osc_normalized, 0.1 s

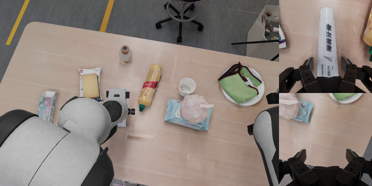R 350 -378 286, 0 0 -100, 25 -97 0, 85. L 399 131 24, 26 4 -96, 14 -99 0, 60. Camera 148 -2 1010, 34 6 -94, 18 -98 0

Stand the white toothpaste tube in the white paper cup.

[0.000, 0.000, 0.000, 0.000, 0.000, 0.000, -0.99, 0.000, 0.000, 0.000, 0.000, 0.001, -0.012, 0.12]
